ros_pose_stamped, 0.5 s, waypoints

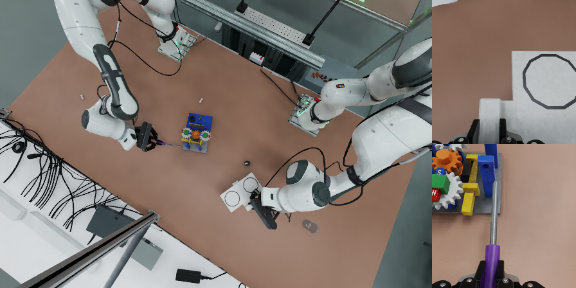R 606 -164 106, -18 46 -87, 93 36 0, 16. L 627 419 179, 42 -21 -88, -42 -91 2, 24. Camera 594 201 971, -16 -10 -98, -51 86 -1
right_pose: {position: {x: 0.6061, y: -0.1636, z: 0.1058}, orientation: {x: -0.545, y: -0.798, z: -0.143, w: 0.212}}
right_gripper: {position: 0.0159}
left_pose: {position: {x: 0.6274, y: 0.4188, z: 0.1786}, orientation: {x: 0.948, y: -0.205, z: 0.236, w: 0.061}}
left_gripper: {position: 0.0244}

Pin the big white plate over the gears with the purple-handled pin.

right_pose: {position: {x: 0.6061, y: -0.1637, z: 0.1059}, orientation: {x: -0.545, y: -0.799, z: -0.142, w: 0.213}}
right_gripper: {position: 0.0001}
left_pose: {position: {x: 0.5758, y: 0.2059, z: 0.1861}, orientation: {x: 0.883, y: -0.396, z: 0.231, w: 0.104}}
left_gripper: {position: 0.0003}
